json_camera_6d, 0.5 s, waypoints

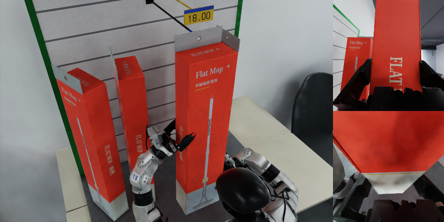R 167 263 1126, -86 49 -12, -40 -52 76, 74. L 64 46 910, 71 -70 -9, 42 53 -74, 74. Camera 1104, -3 -79 -61
{"right": {"position": [0.167, 0.263, 1.126], "rotation": [-0.305, -0.703, -0.642, -0.401, -0.516, 0.757], "gripper": 0.074}, "left": {"position": [0.064, 0.046, 0.910], "rotation": [-0.567, -0.486, -0.665, 0.418, 0.525, -0.741], "gripper": 0.074}}

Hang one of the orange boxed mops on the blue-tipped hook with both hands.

{"right": {"position": [0.165, 0.256, 1.122], "rotation": [-0.283, -0.703, -0.652, -0.403, -0.530, 0.746], "gripper": 0.059}, "left": {"position": [0.063, 0.045, 0.903], "rotation": [-0.575, -0.466, -0.673, 0.419, 0.539, -0.731], "gripper": 0.059}}
